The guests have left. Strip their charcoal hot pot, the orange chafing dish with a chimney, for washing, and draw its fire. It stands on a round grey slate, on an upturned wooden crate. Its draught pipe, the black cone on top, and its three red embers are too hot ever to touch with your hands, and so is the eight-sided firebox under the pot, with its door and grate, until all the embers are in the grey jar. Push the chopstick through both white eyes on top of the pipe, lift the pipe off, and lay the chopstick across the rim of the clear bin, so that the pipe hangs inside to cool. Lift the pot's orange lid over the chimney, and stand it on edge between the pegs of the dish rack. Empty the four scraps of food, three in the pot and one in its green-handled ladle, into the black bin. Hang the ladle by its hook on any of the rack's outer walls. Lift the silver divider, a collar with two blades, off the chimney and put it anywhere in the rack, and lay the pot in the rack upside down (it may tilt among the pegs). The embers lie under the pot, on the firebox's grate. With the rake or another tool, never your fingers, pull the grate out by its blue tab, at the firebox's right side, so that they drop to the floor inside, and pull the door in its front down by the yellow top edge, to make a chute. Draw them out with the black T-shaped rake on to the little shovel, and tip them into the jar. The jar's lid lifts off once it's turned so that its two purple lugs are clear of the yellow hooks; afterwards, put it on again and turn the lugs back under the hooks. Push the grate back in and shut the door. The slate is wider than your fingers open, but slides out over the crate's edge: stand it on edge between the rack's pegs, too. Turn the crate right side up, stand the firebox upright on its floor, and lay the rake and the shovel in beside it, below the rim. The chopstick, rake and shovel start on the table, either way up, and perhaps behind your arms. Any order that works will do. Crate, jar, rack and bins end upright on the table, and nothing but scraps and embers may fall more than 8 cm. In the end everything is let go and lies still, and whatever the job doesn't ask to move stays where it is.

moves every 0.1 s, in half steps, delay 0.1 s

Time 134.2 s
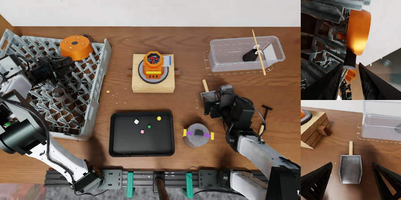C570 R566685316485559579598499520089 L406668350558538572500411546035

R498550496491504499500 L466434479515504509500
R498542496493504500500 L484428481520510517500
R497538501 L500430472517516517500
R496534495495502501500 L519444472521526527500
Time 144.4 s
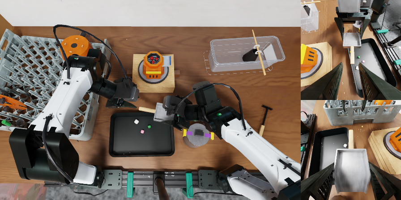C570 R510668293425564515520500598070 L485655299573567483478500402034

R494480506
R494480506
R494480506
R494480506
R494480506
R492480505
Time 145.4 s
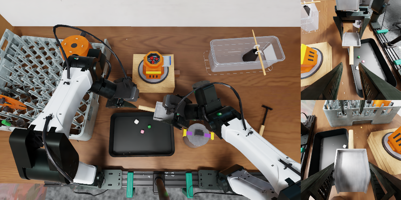C570 R510667294424563516520500598070 L485655299573567483478500402034

R497492498
R498496499
hold
hold
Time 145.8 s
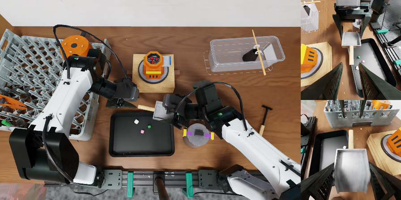C570 R509666294423562516520499598070 L485655299573567483478500402034

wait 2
L519516495
L535530493
L541538483497498501500
L523528477492496502500
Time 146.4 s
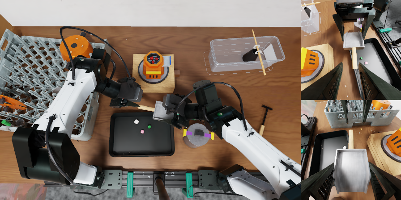C570 R509666294423562516520499598070 L489658300573567485476503403034

L518518478492494502500
L515514483496494500500
L517516480
L514512480
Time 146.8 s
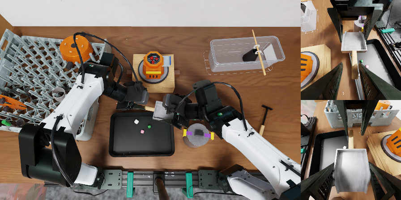C570 R509666294423562516520499598070 L493662299572567484478501403034

L509506482
L508504484
L509504485
L510506483
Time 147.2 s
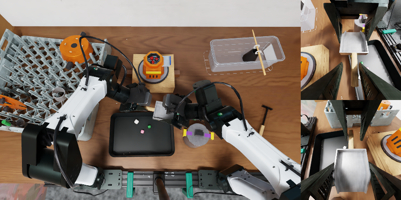C570 R509666294423562516520499598070 L495664298572567484478500402034

L510508483
L506504483
L502500485
L498498487
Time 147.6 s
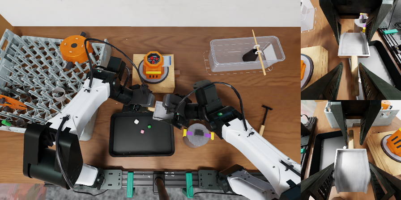C570 R509666294423562516520499598070 L497666298572567484479499402034

L497496489
L498496487
L498496487
L499496490
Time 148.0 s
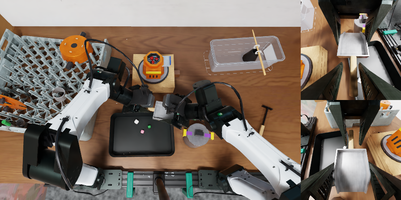C570 R509666294423562516520499598070 L497665297573567484479499402034

L499500495
hold
hold
hold
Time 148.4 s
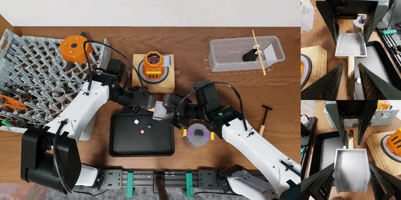C570 R509666294423562516520499598070 L497665296573567484479500402034

hold
hold
L500498500502500501465
L500498500502500501465
L500500500500500500486
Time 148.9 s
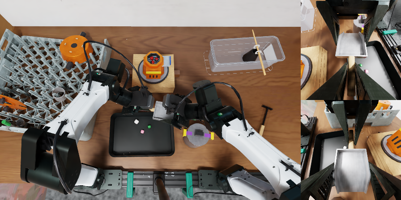C570 R509666294423562516519499598070 L497665296573567485479500402014

L500500500500502500486
L500500500500502500486
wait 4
R500502500498500499521
R500502500498500499521
R500502500498500499517
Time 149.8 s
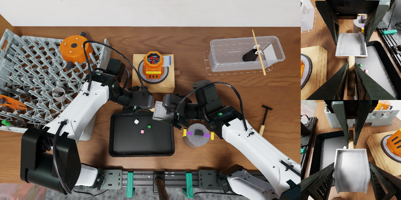C570 R509665294423562516519499598080 L497665296573567485479500402014

R501506498
R501506498
R501506498
R525484494
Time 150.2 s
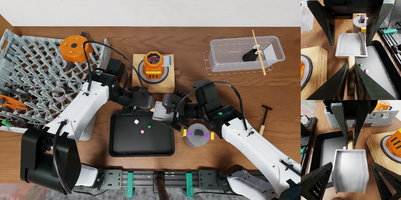C570 R509665294423562516519499598089 L497665296573567484478501402014

R547464488502500501500
R560440489509498505500
R544434496515496509500
R548448489514502508500
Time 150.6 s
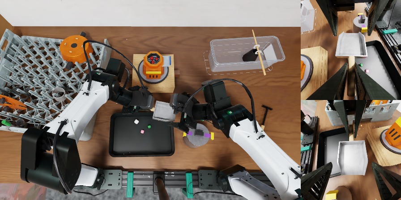C570 R516662292425564515522503598089 L497665296573567485478501402014

R561466476506512506500
R558474477502514504500
R560488478502524501500
R567504477497534501500
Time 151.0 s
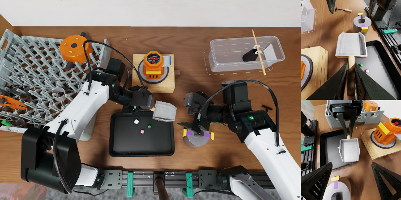C570 R526655291425562523529500596089 L497665296573567485478501402014

R575510475496542500500 L483514520498486496490
R574516477492544498500 L466530540495474490490
R562520481491538499500 L461538542491472488490
R563524480491540499500 L451550538485468486490
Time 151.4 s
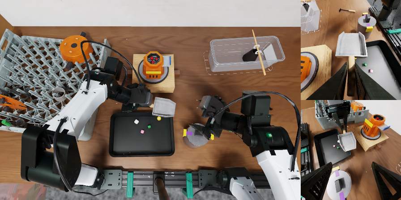C570 R537652289431561539548498588089 L495667301575565490484504401014

R569528478490542501500 L453548539489466484490
R556526480491534499500 L459538529489470487490
R558526481493534500500 L463538520487472487490
R564528478495536501500 L467540520489474487490
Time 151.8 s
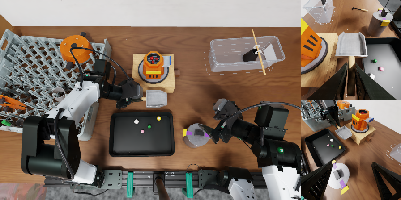C570 R547652287440561552565498576089 L488673310580560502500503400014

R575528475496542502500 L473544510487480490490
R573528476498542503500 L483544494485488493490
R570530477500542504500 L491540488490494494490
R570532477500540504500 L491540488493496496490
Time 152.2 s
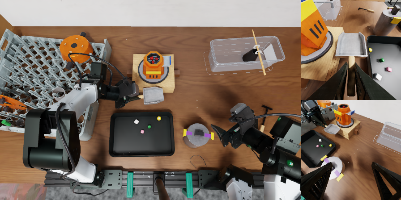C570 R561653284457561566583499556089 L485678313581558508509501400014

R570534477500540504500 L491540488495496497490
R569536478501538503500 L491542488495496497490
R566536479502538501500 L489542487494496499490
R568540480501538503500 L490542485492496498490
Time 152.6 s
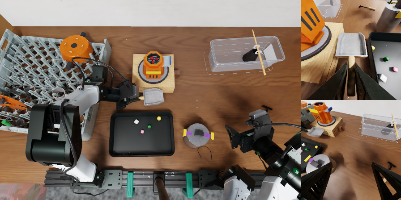C570 R576656281477561576595498531089 L486684313582557508509501400014

R542532485501524503500 L490530485494496499490
R543536486500526504500 L490520485494496499490
R551544484498532508500 L491512488
R540544484497528510500 L490512489
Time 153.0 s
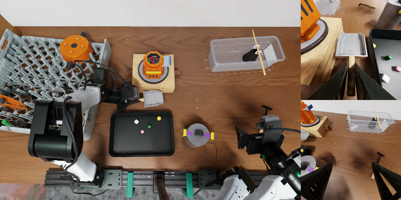C570 R587659279492560579599496512089 L485687313582557507509500400014

R542548481496530511500 L490512489
R555552479496538511500 L490512489
R547552479496534511500 L493508491
R548558478495538513500 L496504495
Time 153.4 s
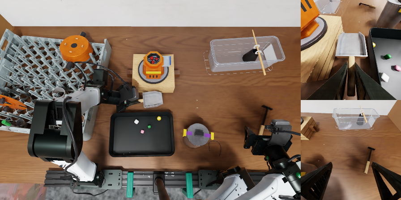C570 R596663277506560580600496496089 L485688312582557507510498401014

R557562476496542511500
R542556476495536513500
R541562474494538517500
R550564474495542513500
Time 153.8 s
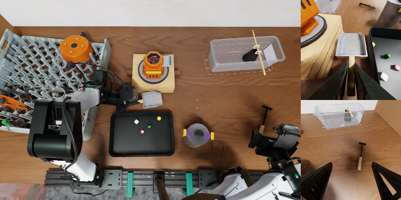C570 R606667275520559578598496479089 L484688312582557507511498401014

R540562475496538514500
R521572485495528516500
R510572495496518514500
R503574499493514515500
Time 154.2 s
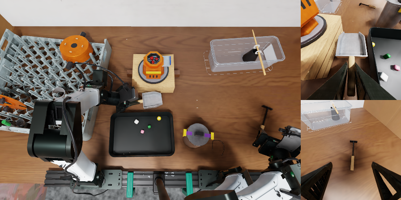C570 R614673274531558575593496464089 L484688311582557507511498401014

R495568501495510513500
R491560499496508511500
R490554497496508511500
R489546496496506511500
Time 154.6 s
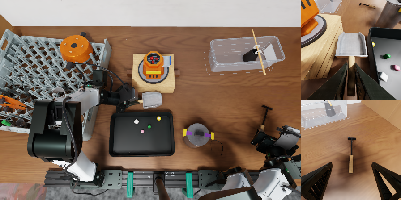C570 R616680276532560573592498461089 L484688311582557507511498401014

R490532494495504509500 L500498500
R491522495497504505500 L503496499503502502490
R495512497 L504496500
R497510498499502502500 L504494500505502503490
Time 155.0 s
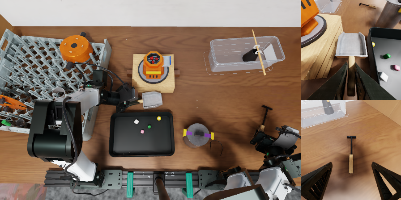C570 R617682276532561573592500460089 L484688311582557507511498401014

R495510497 L504494500505502503490
R495510497 L504494500
R495508497 L503494502
R495508497 L503494502
R495508497 L501494503
R495508497 L501492503
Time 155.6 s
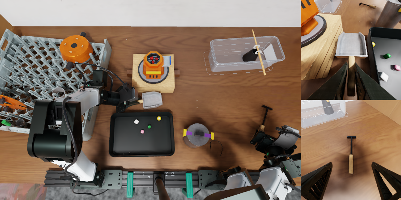C570 R617682276532561573592500460089 L484688311582557508511498401014

R495508497 L501492503
R495508497 L502492501
R497508498 L502496501
R497506498
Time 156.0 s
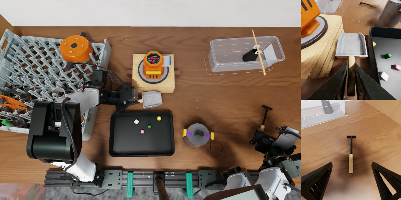C570 R616682276532561572591500459089 L484688312581558509511500401014

R498504499
hold
hold
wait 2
R504522509500500500460
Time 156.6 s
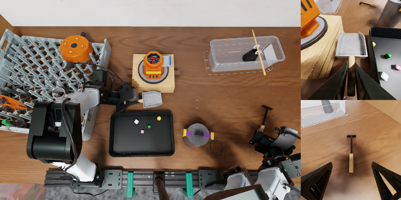C570 R616683275532561572591500459089 L484688312581558509511500401014

R508540519500502500460
R503554518497504505467
R497546505494506510485
R502534501496506507493
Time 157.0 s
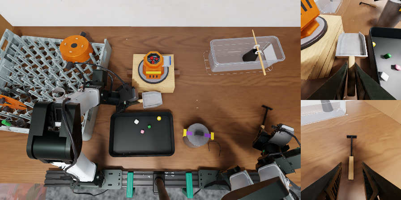C570 R617688279533560573592498460039 L484688312581558509511500401014

R507528504
R501532505497502505500
R498530503498502508500
R499520502
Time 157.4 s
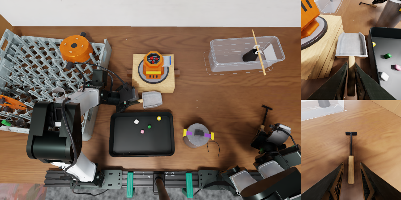C570 R618692280534560572591498459036 L484688312581558509511500401014

R501518503
R500518504
R500520504
R501522503
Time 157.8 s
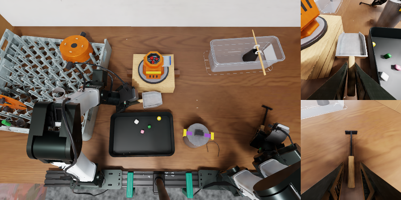C570 R619694281533560572591499459036 L484688312581558509511500401014

R499516502
R498512499
R498506499
R500504500
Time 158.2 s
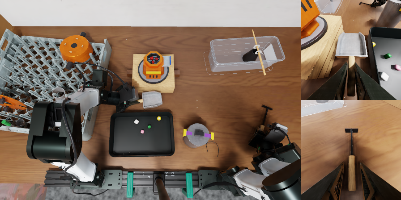C570 R619696281533561572591500459036 L484688312581558509511500401014

R500504500
R500504500
R501504498
R501504498
hold
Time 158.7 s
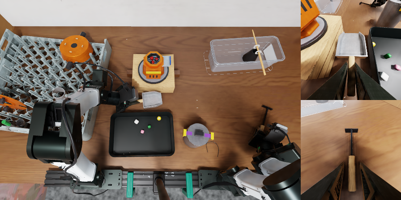C570 R619696281533561572591500458036 L484688312581558509511500401014

hold
R501504498498500499464
R501504498498500499464
R502502497498502499487
R499502497497502501487
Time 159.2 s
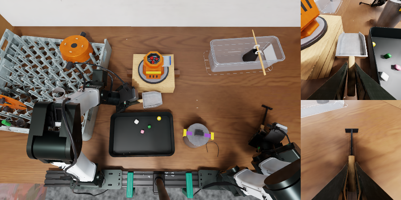C570 R619696282532560573591500459014 L484688312581558509511500401014

R499502497497502501487
R503452502499502497490
R509402505501500494490
R480370525503496490490
R462354552509490485490
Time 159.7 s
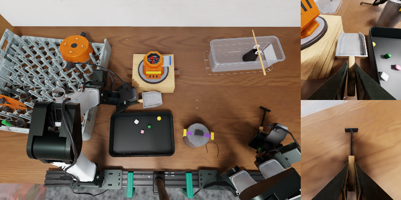C570 R615692280529567568591503458013 L484688312581558509511500401014

R452376560511490486490
R453408551510494492490
R451432543505498499490
R468442534507502500490
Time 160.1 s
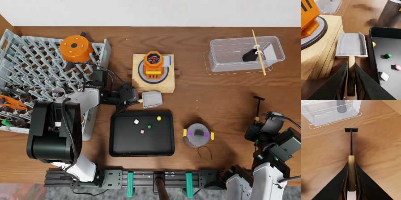C570 R603679287523567570595500469013 L484688312581558509511500401014

R467438539510504499490
R456440542507502500490
R443438545506500501490
R463440538509504501490
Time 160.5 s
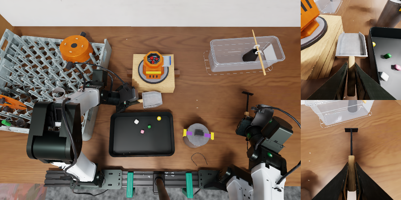C570 R592676292518570569597500475013 L484688312581558509511500401014

R463442538511506502490
R454444542508504502490
R439442547507500504490
R456446542508504502490
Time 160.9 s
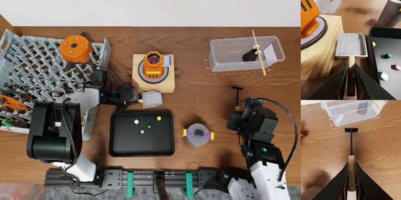C570 R582672296515572568598500479013 L484688312581558509511500401014

R456444542510504503490
R449444542510502503490
R436438548511500504490
R453444539512502503490
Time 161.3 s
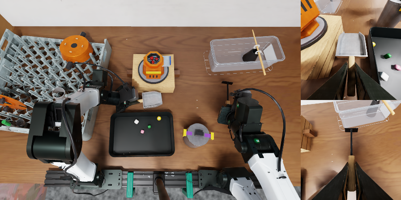C570 R572669301512574567599499483013 L484688312581558509511500401014

R452444541512502503490
R444444543510502503490
R431440549511498504490
R450444540513502505490
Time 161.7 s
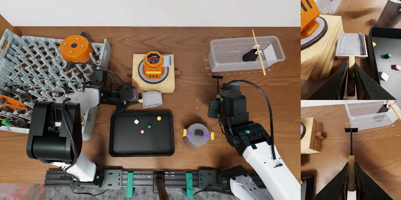C570 R562665306510574567599498487013 L484687312581558509511500401014

R449446539513500505490
R440444541511498504490
R426440546511496504490
R446448540513498505490
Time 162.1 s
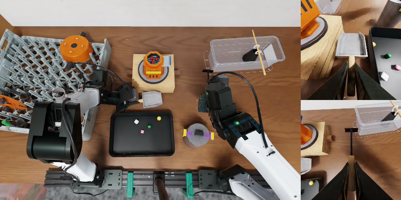C570 R552661311508573567600497491013 L484687312581558509511500401014

R446446540513500505490
R438444542513498505490
R422438549515494507490
R443448536512496507490
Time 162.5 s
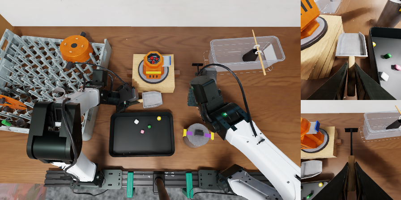C570 R542657316506572569600497495013 L484687312581558509511500401014

R443450536512496507490
R436446541512496507490
R421442546515494507490
R442448535512496507490
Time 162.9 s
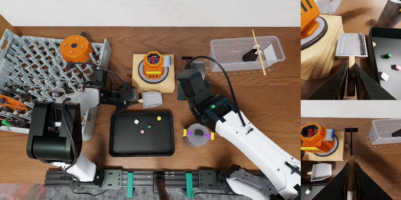C570 R532654321502570571600497499013 L484687312581558509511500401014

R442448535512494507490
R440446538515494507490
R431446540515492507490
R439450536515492507490
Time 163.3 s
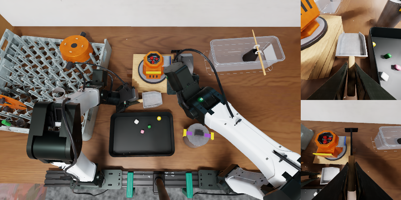C570 R523650325499569573600497504013 L484687312581558509511500401014

R456452530515494507490
R472470520510496506490
R481484516509498505490
R485492514509498505490
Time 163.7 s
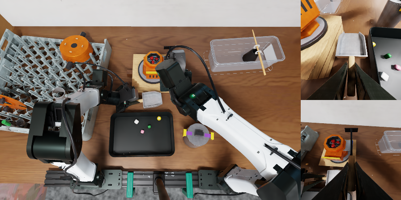C570 R517649328497567574600498506013 L484687312581558509511500401014

R487496511507498504490
R491506504
R493514500
R495518501
